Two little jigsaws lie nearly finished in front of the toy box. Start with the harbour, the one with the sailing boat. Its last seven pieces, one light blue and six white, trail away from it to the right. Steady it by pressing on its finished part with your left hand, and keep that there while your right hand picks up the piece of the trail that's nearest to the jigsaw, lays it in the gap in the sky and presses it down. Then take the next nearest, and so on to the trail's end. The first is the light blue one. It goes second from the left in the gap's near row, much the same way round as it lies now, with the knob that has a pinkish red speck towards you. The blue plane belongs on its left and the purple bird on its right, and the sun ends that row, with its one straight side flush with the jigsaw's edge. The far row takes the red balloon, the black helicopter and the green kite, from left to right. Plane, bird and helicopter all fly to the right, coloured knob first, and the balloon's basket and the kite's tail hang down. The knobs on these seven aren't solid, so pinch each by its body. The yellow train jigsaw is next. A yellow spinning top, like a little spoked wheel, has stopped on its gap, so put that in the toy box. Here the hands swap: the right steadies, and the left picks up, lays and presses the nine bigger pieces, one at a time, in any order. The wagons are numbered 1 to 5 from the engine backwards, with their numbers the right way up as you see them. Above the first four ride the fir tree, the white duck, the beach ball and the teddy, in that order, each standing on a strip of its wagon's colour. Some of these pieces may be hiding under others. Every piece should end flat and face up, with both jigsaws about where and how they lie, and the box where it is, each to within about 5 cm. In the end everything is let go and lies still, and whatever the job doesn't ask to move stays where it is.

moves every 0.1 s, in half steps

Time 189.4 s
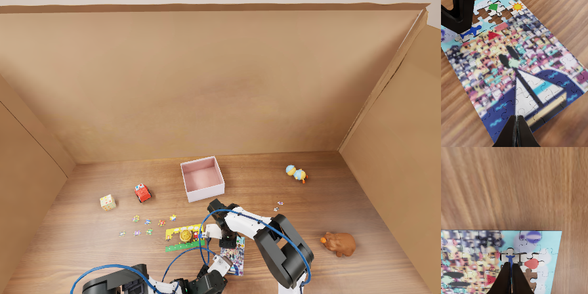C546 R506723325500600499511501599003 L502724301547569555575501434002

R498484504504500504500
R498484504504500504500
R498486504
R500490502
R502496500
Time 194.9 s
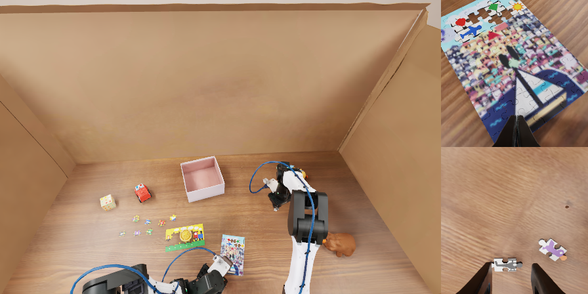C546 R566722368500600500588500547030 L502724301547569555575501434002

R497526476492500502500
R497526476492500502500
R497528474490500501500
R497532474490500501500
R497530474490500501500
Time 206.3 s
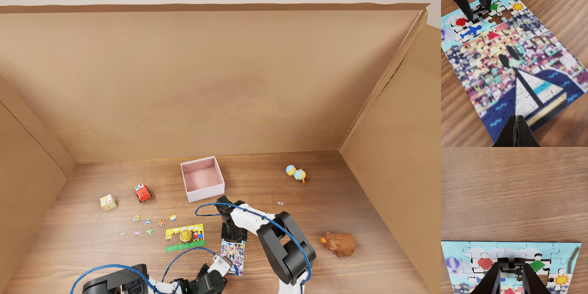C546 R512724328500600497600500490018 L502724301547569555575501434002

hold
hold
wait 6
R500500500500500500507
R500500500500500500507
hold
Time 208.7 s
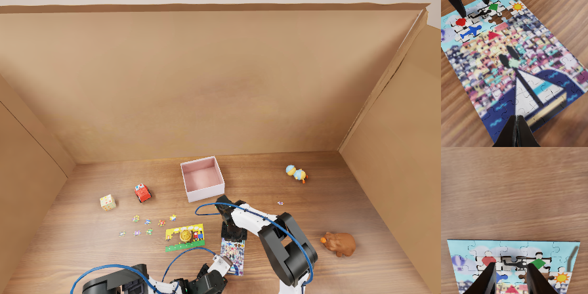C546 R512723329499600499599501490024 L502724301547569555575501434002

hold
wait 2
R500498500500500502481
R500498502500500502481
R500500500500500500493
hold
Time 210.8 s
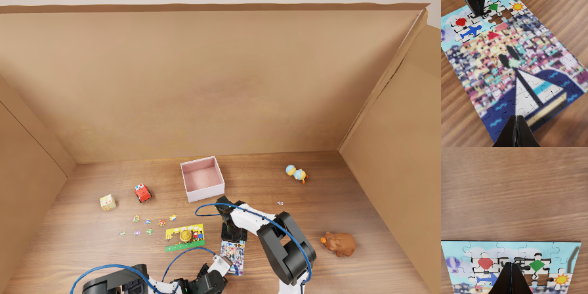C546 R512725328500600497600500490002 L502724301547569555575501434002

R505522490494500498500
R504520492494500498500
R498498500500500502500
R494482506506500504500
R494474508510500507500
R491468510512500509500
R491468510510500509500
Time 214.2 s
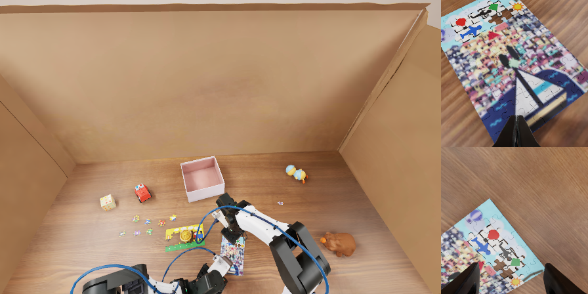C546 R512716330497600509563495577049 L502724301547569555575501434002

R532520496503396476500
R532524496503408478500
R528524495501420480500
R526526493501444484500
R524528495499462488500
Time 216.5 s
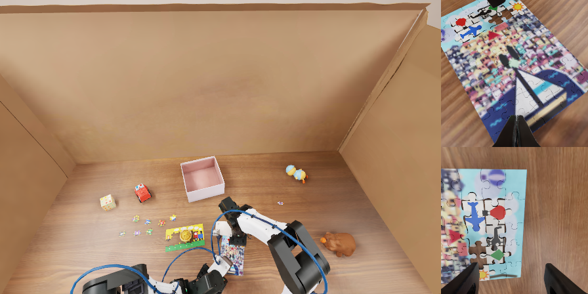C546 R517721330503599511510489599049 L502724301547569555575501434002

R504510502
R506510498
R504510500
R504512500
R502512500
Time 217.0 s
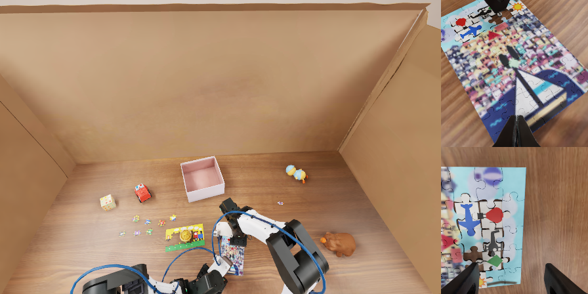C546 R518723330503599512511488599049 L502724301547569555575501434002

R502510498
R502508498
R502506498
R500504500
hold
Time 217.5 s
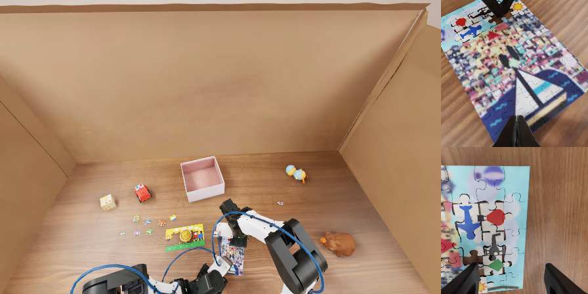C546 R518725330503599511511488599049 L502724301547569555575501434002

hold
hold
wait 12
R500500500500500500490
R500500500502500500490
R500502500500500500494
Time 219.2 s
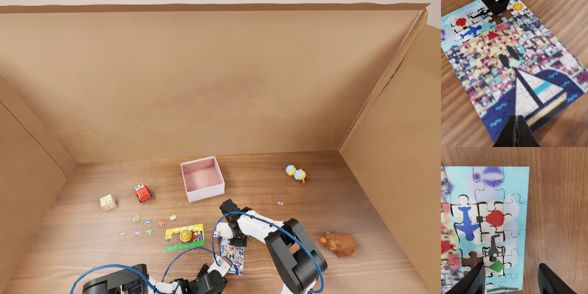C546 R518725330503599512511488599040 L502724301547569555575501434002

hold
hold
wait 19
R498490504504500502500
R496482506506500504500
R493470512512500507500
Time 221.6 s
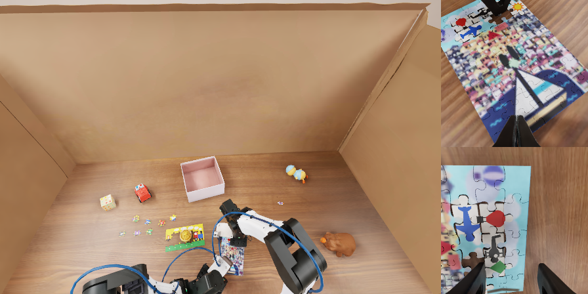C546 R518725330503599512511488599040 L502724301547569555575501434002

R491458516516500509500
R503448522512502507500
R517448525506504504500
R551448553500506500500
R570442588500506502500
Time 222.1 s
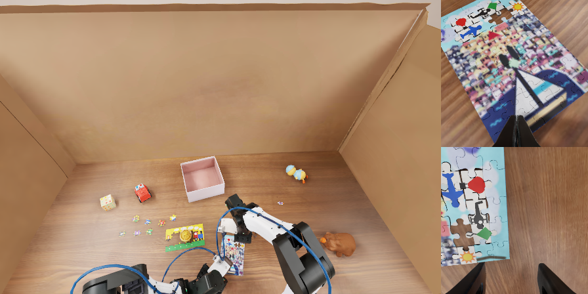C546 R522720332504599512515488598040 L502724301547569555575501434002

R586448611500506502500
R593466607494502502500
R597484597490496501486
R595488599490494503486
R597492599492490506493
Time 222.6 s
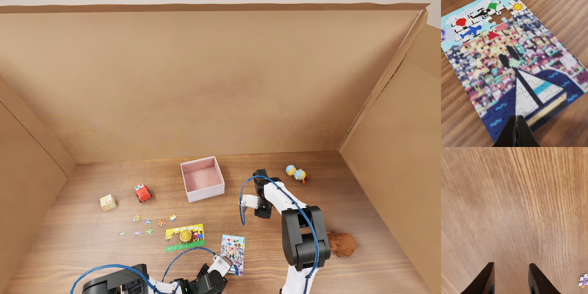C546 R547714355507600505525493597026 L502724301547569555575501434002

R597496601492488508500
R599504595491484510500
R597510593493482510500
R582522572495480512500
R567528556497480512500
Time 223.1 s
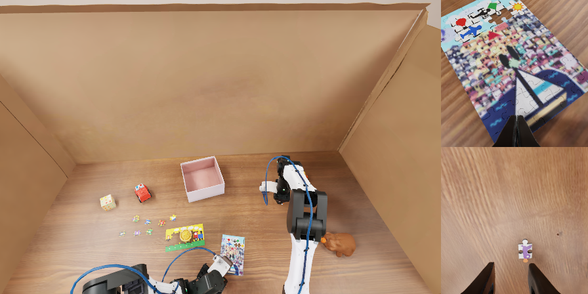C546 R570717372504600498522501597026 L502724301547569555575501434002

R537526528497484510500
R513522511502488508500
R498510506502492506500
R492506504502494506500
R492504500500496506500
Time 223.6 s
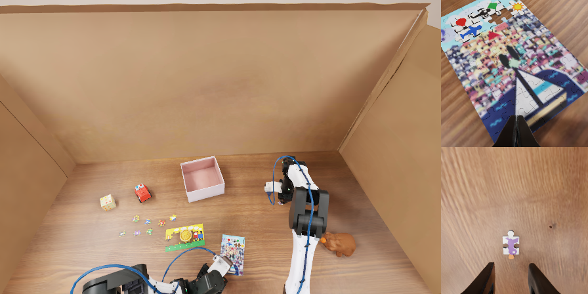C546 R574720373503600497518503598026 L502724301547569555575501434002

R492504500500496506500
R492504500500498506500
R492504500500498506500
R494504500
R496504500
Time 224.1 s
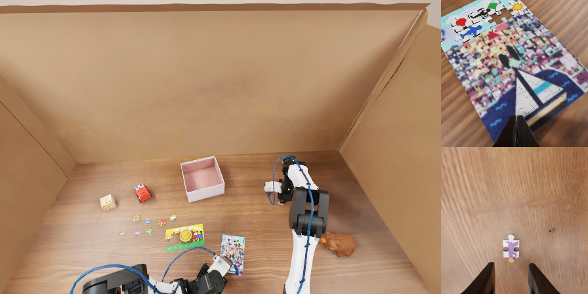C546 R573720374501600497517503599026 L502724301547569555575501434002

R498504498
R500504498
R500504498
R500504498
R500504498
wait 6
R502510500
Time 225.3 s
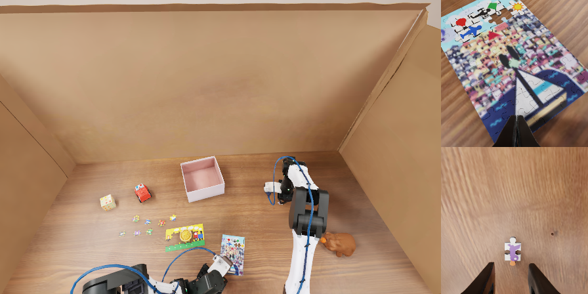C546 R573721373500600497516503599026 L502724301547569555575501434002

R502516500
R502518498
R500516496
R502512498
R502508500
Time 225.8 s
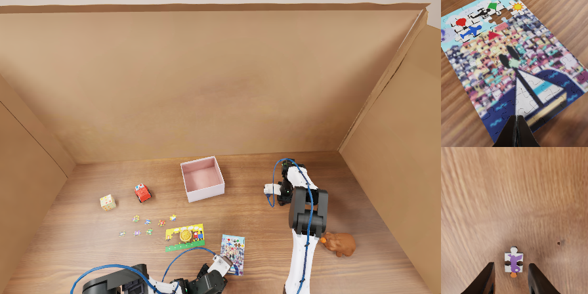C546 R573724373500600497517503599026 L502724301547569555575501434002

R502506500
R502506500
R500504500
R500506500
R500510500
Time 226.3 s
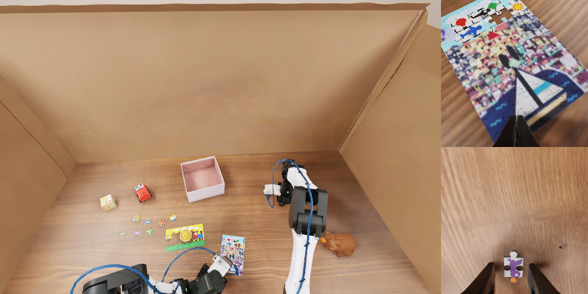C546 R573726373500600497517503599026 L502724301547569555575501434002

R500508498
R500504498
hold
R500504498
hold
R500504498
R500504498
hold
R500504498
R500504498
R500504498
R500504498
hold
R500504498498500500486
R500504498498500500486
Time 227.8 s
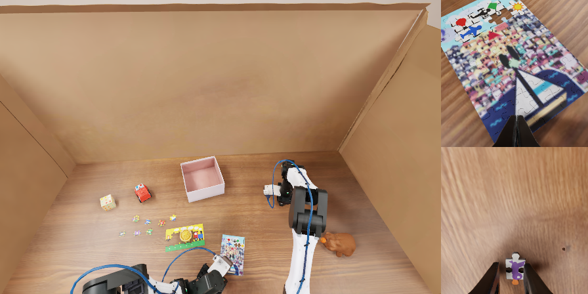C546 R573726372500600496517504599016 L502724301547569555575501434002

R502504502500500500493
R502504504
R502504504
R502504504
R502490506504500498500
R503478510506500498500
R492466502506500498500
R484454493506502498500
R463448474506506500500
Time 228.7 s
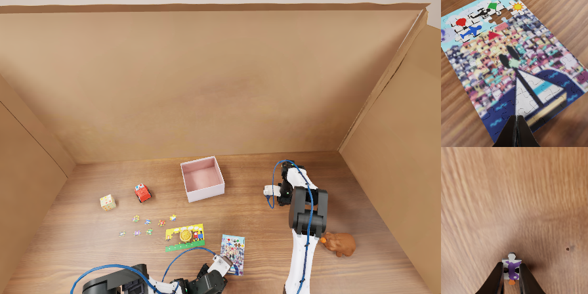C546 R573726371500600495517505598013 L502724301547569555575501434002

R446442457506510500500
R430436456508510502500
R422434460512510503500
R422438460512510503500
R422444454510510503500
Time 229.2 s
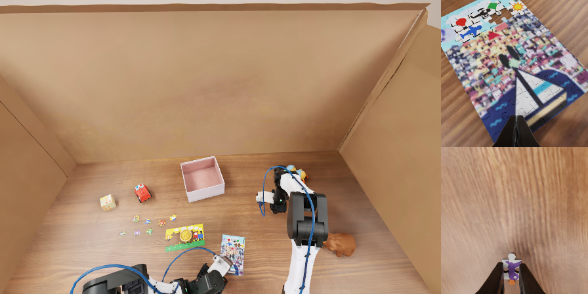C546 R561722359499600494521506598013 L502724301547569555575501434002

R443450473510508503500
R443454473510506503500
R440456467510506505500
R424456452508504504500
R441456471510504505500
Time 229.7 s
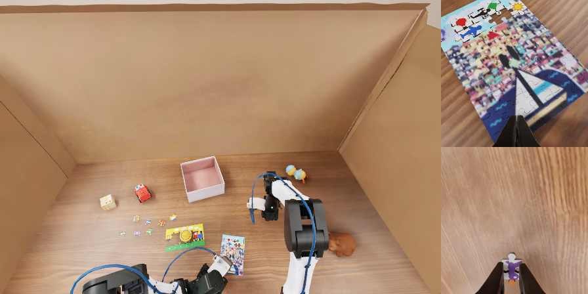C546 R550720350498600493522508597013 L502724301547569555575501434002

R443458471510504505500
R440462465510502505500
R425462450508500504500
R442462469510500505500
R444464469508502504500
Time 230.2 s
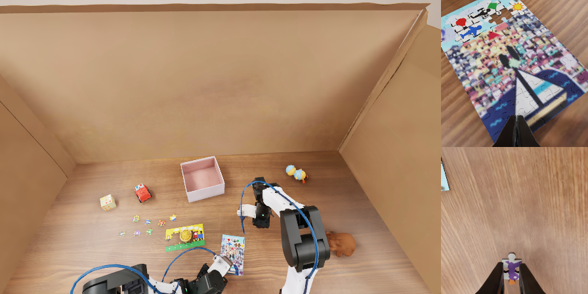C546 R540719341498600492521508598013 L502724301547569555575501434002

R440468463508500504500
R427470448506496504500
R444468465508498506500
R446470467508500506500
R446472467508500506500
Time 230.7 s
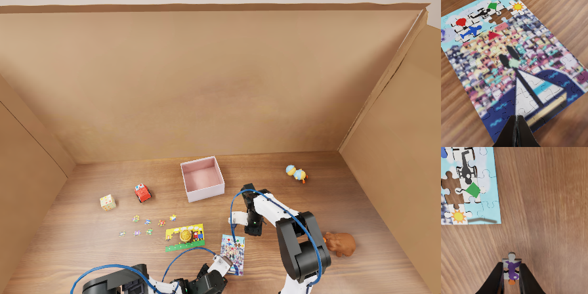C546 R530718333498600491517509598013 L502724301547569555575501434002

R438474461506496504500
R448474467506498506500
R455476474508498506500
R463476480508496506500
R465476482508496504500
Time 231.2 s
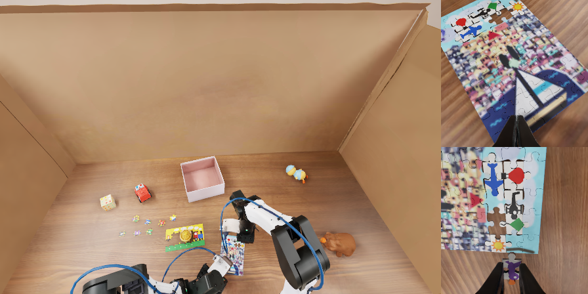C546 R523719326498600490512510599013 L502724301547569555575501434002

R473480489508498504500
R478486493508500502500
R482488497510500503500
R486486497508500502500
R488488495508500500500
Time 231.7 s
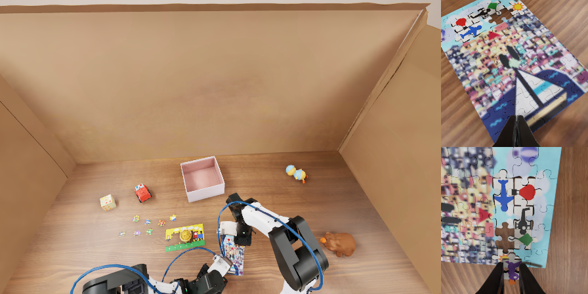C546 R520721325498600492512509599013 L502724301547569555575501434002

R488490497508500498500
R490490497508500498500
R492488500508502498500
R496486500506502498500
R496484500
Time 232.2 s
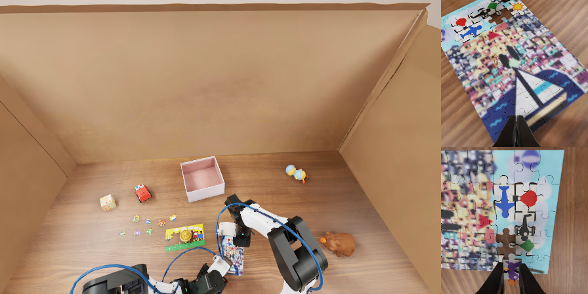C546 R519721325498600493512507599013 L502724301547569555575501434002

R496484500
R496484500
R496484500
R498484502
R498488502
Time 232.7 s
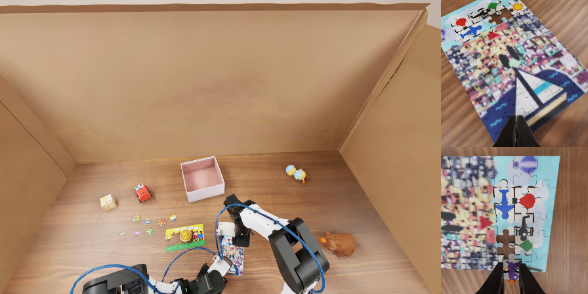C546 R519720325498600495512505599013 L502724301547569555575501434002

R498494502
R500498500
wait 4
R498504498500498500500
R496510496502496498500
R494516494
R496520492
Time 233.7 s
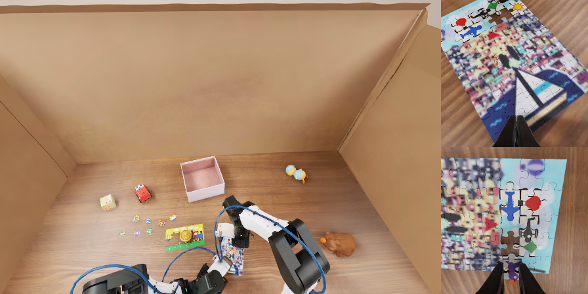C546 R518720324499600495511505599013 L502724301547569555575501434002

R496520496502500496500
R498520498
R498520498
R500522496
R500522494
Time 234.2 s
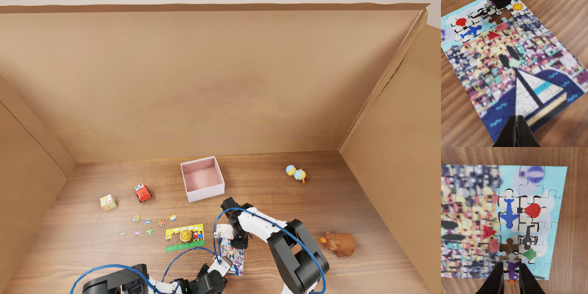C546 R517722324499600498510502599013 L502724301547569555575501434002

R500522494498500496500
R502522494
R502522494
R504520494496502496500
R502518494
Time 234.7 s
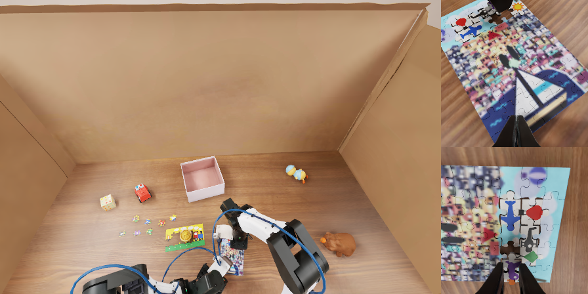C546 R517722324500600499510501599013 L502724301547569555575501434002

R502518494
R502518496
R502516496
R502510496
R500504498
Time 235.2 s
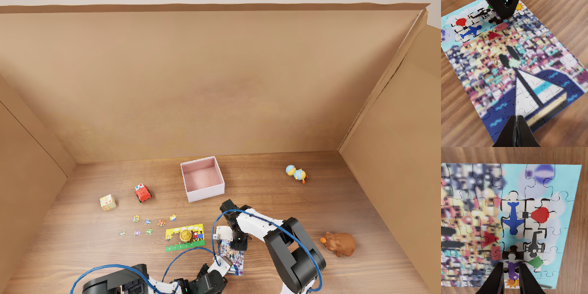C546 R517724323501600497511503599013 L502724301547569555575501434002

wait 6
R500490508498500502500
R499480514498500504500
R501470518498500506500
R501458522499498510500
R499464520501498510500
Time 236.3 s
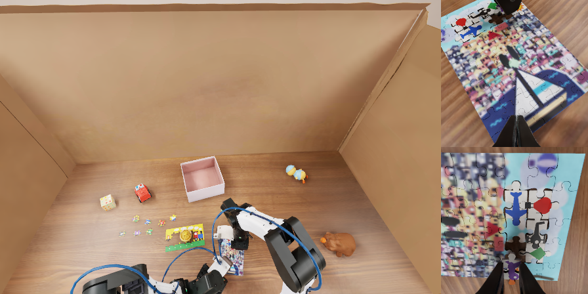C546 R519723323503600494511506599013 L502724301547569555575501434002

R495470516503498510500
R489478515505498510500
R487484513508498508500
R487490513508498506500
R487496509506498504500
R492500506
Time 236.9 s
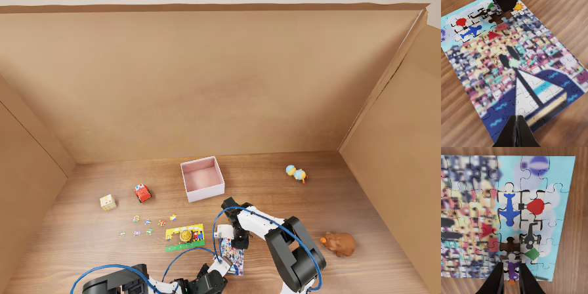C546 R518723324502600495511504599013 L502724301547569555575501434002

R492502502
R496506498502500500500
R498508496
R500508494
R500506496
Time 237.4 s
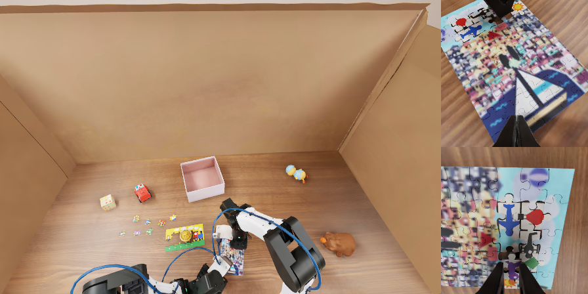C546 R517724324501600497510503599013 L502724301547569555575501434002

R500504496
R500504498
R500504498
R502502498
hold
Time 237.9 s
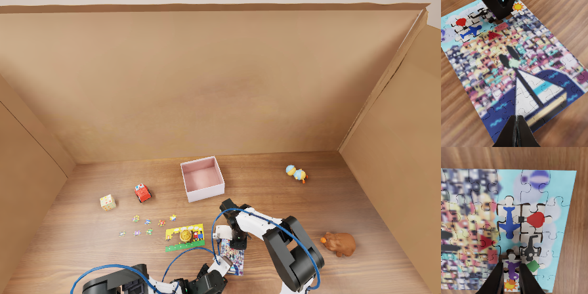C546 R517724324501600497511503599013 L502724301547569555575501434002

hold
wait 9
R500500500502500498507
R500500500502500498507
hold
hold
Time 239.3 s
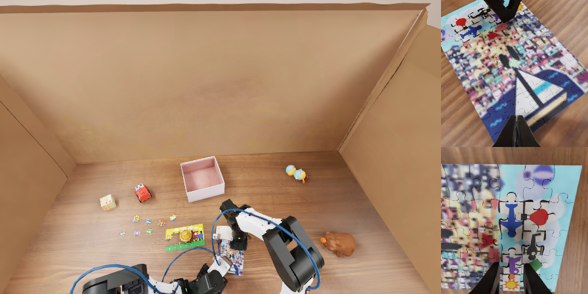C546 R517725324502600497511503599019 L502724301547569555575501434002

R496492504504500502500
R494486506506500504500
R496486506506500504500
R496486506506500504500
R496488508
R496490506
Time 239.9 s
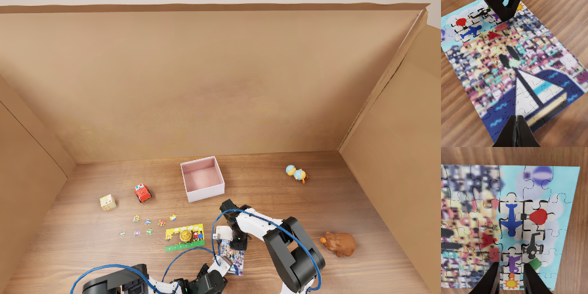C546 R517724324501600497511503599019 L502724301547569555575501434002

R496490506
R496492504
R498494504
hold
hold
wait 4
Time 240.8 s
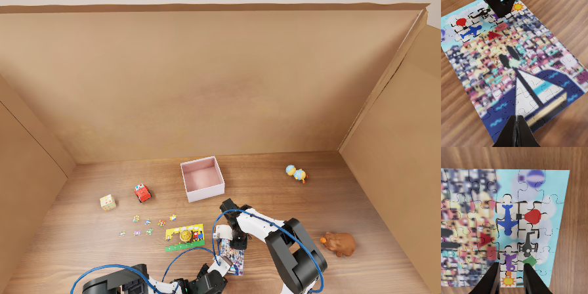C546 R517723324500600499511501599019 L502724301547569555575501434002

R500500500500500500486
R500500500500500500486
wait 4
R500504500
R502508498498500498500
R502512496
R504514494494500496500
R504518492492500496500
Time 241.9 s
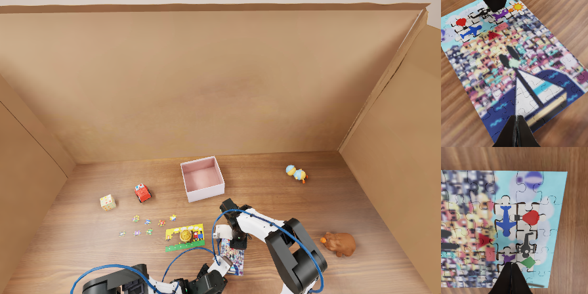C546 R516723325500600500511500599001 L502724301547569555575501434002

R507522490492500496500
R507526488490500493500
R509530486488500493500
R509528486490500493500
R507524488490500493500
R507520490492500496500
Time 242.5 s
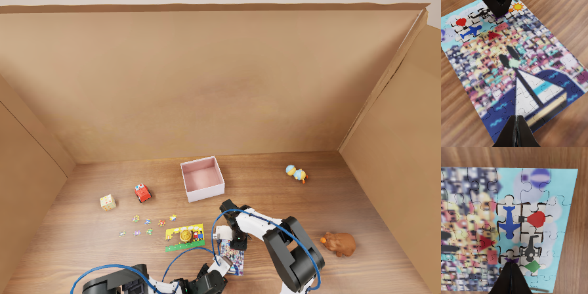C546 R517725324501600498511502599001 L502724301547569555575501434002

R507520490492500496500
R505518490492500496500
R507518490494500496500
R500498500500500500500
R496482506506500504500
R493474510510500507500
R493468512512500507500
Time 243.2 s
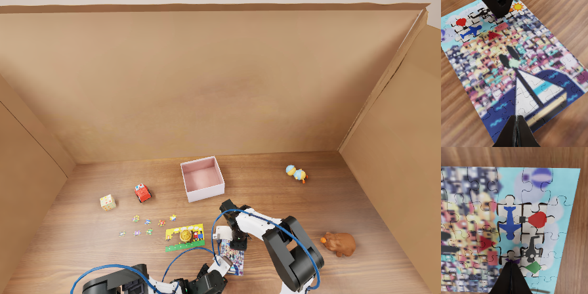C546 R517725324501600498511502599001 L502724301547569555575501434002

R493470512510500507500
R494476508508500504500
R496480506506500504500
R496482506506500504500
R496482508506500504500
R496482506506500504500
